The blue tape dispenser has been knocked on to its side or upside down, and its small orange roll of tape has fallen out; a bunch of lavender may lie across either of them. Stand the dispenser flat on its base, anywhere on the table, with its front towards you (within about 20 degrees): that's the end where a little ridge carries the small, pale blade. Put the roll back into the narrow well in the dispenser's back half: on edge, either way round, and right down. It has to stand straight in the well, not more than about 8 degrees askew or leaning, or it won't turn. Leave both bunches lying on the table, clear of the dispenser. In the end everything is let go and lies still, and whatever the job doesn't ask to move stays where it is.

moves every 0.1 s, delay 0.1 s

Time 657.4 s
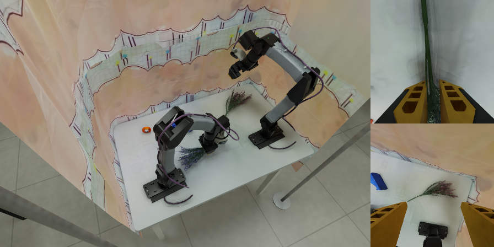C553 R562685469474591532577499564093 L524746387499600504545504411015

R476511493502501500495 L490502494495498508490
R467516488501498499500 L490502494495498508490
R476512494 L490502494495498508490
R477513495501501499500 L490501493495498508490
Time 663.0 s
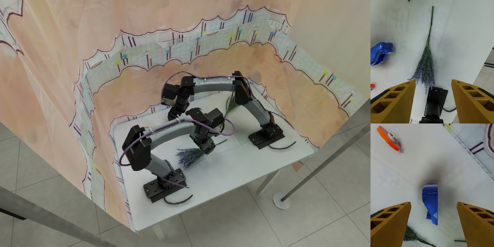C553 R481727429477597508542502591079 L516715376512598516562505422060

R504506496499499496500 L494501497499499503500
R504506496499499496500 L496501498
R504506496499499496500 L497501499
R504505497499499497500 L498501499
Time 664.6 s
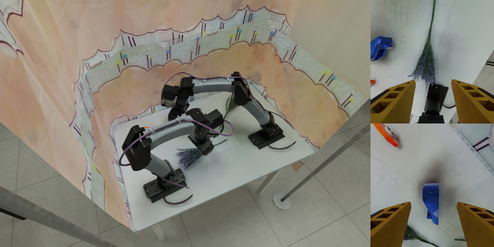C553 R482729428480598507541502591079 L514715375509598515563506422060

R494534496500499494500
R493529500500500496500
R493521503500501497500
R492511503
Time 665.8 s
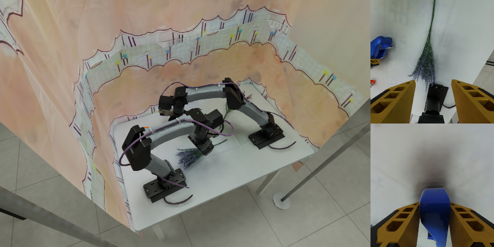C553 R481743426489599506539498592042 L514715375509598515563506422060

R495502503500501501484
R495502503
R495502502
R495502502
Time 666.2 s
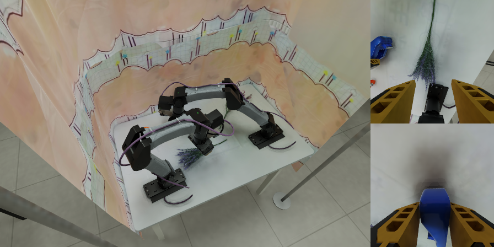C553 R481743426490599506539498592042 L514715375509598515563506422060

R495502502
R495491502 L502500504502497498500
R495481503 L503500508504493496500
R490470504498505506490 L504499515507488492500
R487461506496509511490 L504499520510484490500
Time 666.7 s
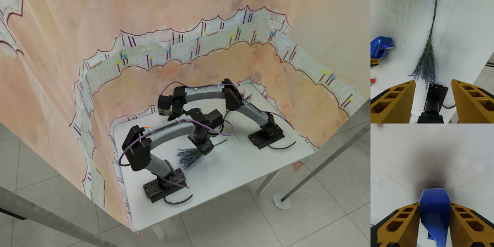C553 R480742426489599506539499592042 L514715375509598516565507424060

R485466507493513515490 L507498524512482487506
R482469510491517519490 L509496528513480486506
R479467513490519523490 L509495529513480484505
R472458514489520528490 L509493530513480484500
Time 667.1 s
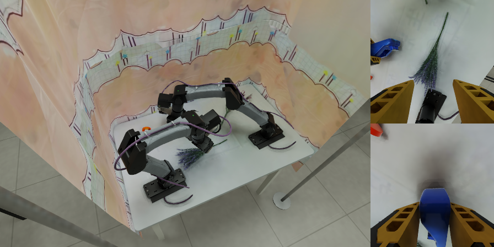C553 R479742426486599501548506588042 L514715379514595527576507436065

R467450514489519533490 L508492530513479483500
R467449513488519534490 L509490530513479482500
R469447513488518535490 L508489530513479482500
R468445512488517536490 L507487530513480481500
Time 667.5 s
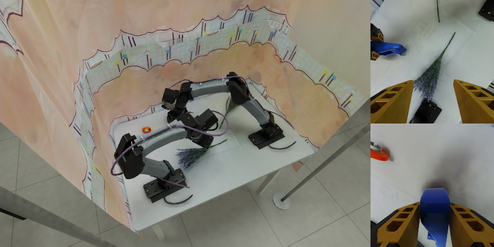C553 R477740429471595495560522577042 L514714385519590540588502452067

R471442512487516537490 L506485530513480481506
R474439512486515537490 L505485530513480480506
R479438512485514538490 L505483529513480480505
R482436513485514538490 L504482529514480479500
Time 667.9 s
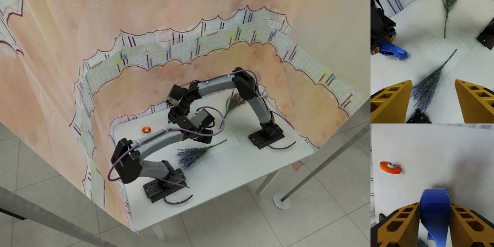C553 R477739431453588490565542563041 L514711391523582552595493468073

R485439514485513538490 L503480528514480479500
R486440514484513539490 L501480528514480479500
R489443515484512539490 L500478527513480478500
R492445515483512539490 L499478527513481478500
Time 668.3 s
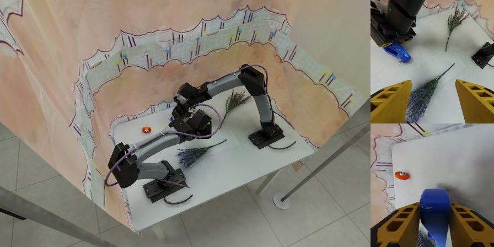C553 R481738434436576485564562545041 L513708396525573563597480484074

R496444515483511539490 L498478527513481478505
R500442514483510540490 L497478527513481478505
R509439511484508539490 L496491533508480485500
R513436508486506539490 L496502537504481491500
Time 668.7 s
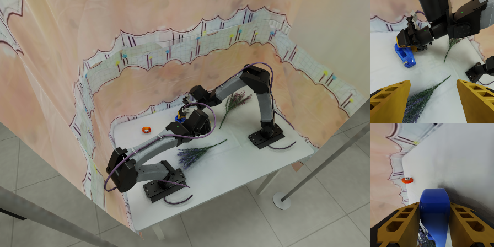C553 R488741437423561483557579522041 L510705401524564573594466499078

R510436505490504535490 L498507535501485496500
R507435503493502533490 L501509529500489499500
R504434502495500531490 L502504524501492499500
R505435501497500529490 L503497523503494498500
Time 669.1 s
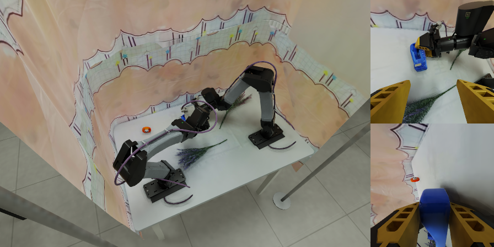C553 R496741437414547481547588506041 L508712408513568572594468514078

R504438502499500527490 L504494523504495498500
R499442502501499524490 L505489520505496497500
R498444503502499523490 L506487519505497497500
R499447503502499522490 L505488519505497497500
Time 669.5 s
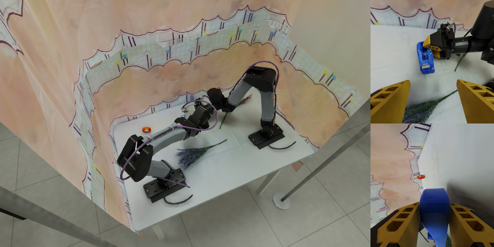C553 R500737436410539480540592499041 L507715410508570570594471518078

R502449502502500521490 L504490519505496498500
R503450502502500520490 L504492518504496498500
R501450503503500519490 L505491517505497498500
R499449503504499520490 L505489517505497497500
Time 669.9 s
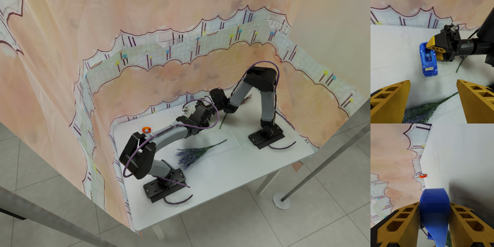C553 R502737436409535479537593496041 L507716411506572569594473520078

R499451503504499519490 L504489517505497497500
R499453503504499518490 L504489517505497497500
R498454503504500517490 L504488516506497497500
R496454504505500517490 L505488515506498497500
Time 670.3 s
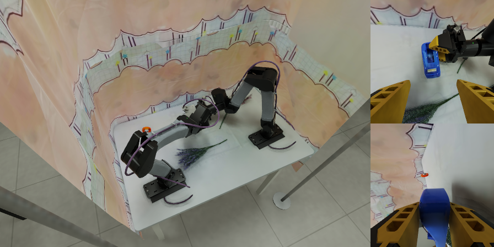C553 R503736436408533479535594495041 L507717412505572569594474521078

R496454504505500517490 L505487515506498497500
R496455504505500517490 L505488514506498496500
R496455504505500517490 L505487514506498496500
R496455504505500517490 L505488514506498496500
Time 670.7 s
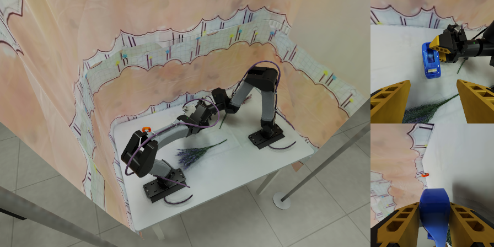C553 R503735436408533479534594495041 L507717412505572569594474521078

R496456504505499517490 L505488514506498497500
R496456504505499516490 L505488514506498496500
R496457504505499516490 L505488514506498496500
R496457504505500516490 L505488514506498496500
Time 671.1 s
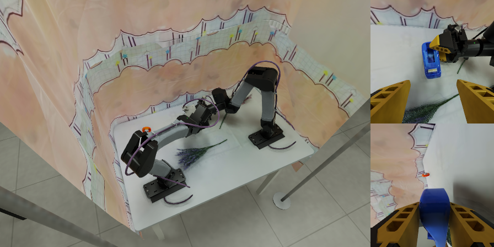C553 R503735436408532479534594495041 L507717412505572569594474521078

R496457504505500516490 L505488514506498497500
R496457504505500516490 L505488514506498497500
R496457504505500516490 L504489512505498497500
R496457504505500516490 L504490511505498497500
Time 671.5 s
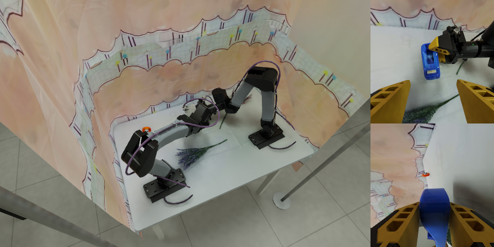C553 R503735436408532479534594495041 L508716413505571570594473521078

R496457504505500516490 L504490511504499497500
R495460504505500515490 L504490511504499497500
R496468503505500512490 L504491510504499497500
R497480502504500509490 L504491509504499498500
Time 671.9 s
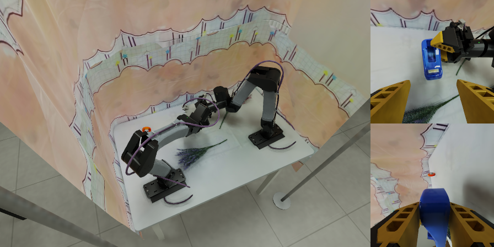C553 R503728436405525479527596496041 L507716413505571570594473521078

R498487502503500506490 L504492509504499498500
R498489502503500506490 L504492509504499498500
R498489502503500505490 L504492509504499498500
R498489502503500505490 L504492509504499498500
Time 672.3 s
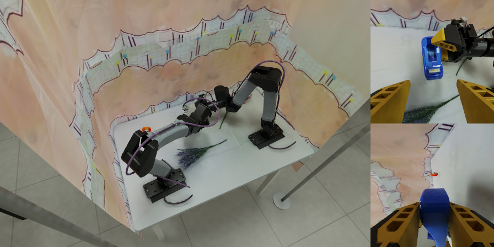C553 R502727436405524479525597497041 L507716413505571570594473521078

R498490502503500505490 L504492509504499498500
R498490502503500505490 L504492508503499498500
R498489502503500505490 L503494506503500498500
R498489502503500505490 L501497504
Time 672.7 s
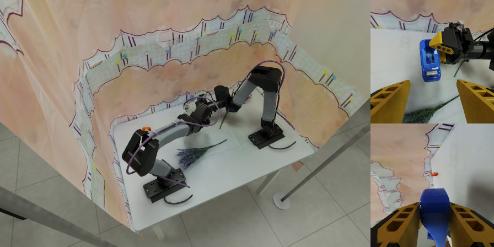C553 R503727436405524479525597497041 L508714415505569572593471521078

R498490502503500505490 L500499502
R498490502503500505490
R498489502503500505490
R498489502503500505490
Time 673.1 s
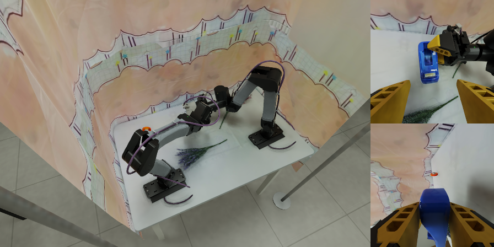C553 R503727436405524479525597497041 L509714416506568573593469521078

R499494501501500503490 L499508505497498502500
R500499500500500501490 L499515510495496503500
L499522516493494504500
L500522518493494504500
L500519517494494503500
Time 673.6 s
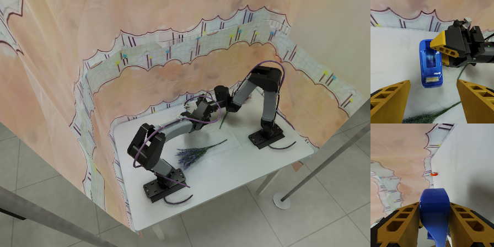C553 R503727436405524479525597497041 L508718418501572569593474525078

L500511512496495501500
L499509509497496501500
R499498501 L499508508497497501500
R499498501 L499509507497497502500
